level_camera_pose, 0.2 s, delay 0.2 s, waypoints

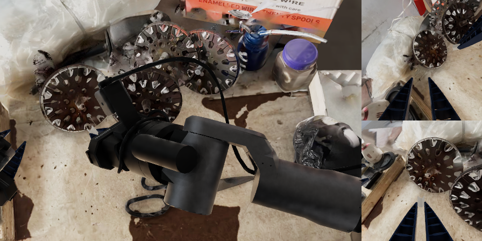R -150 736 287, -64 65 41, 70 28 66, 11. L -286 695 259, 30 47 83, 76 41 -50, 28. Camera 825, 0 92 39, 100 0 0
R462684322436565541570528566011 L428674315530547583576541450028

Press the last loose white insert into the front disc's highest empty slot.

R467680323438565543575534556005 L429674315530547583576541450029
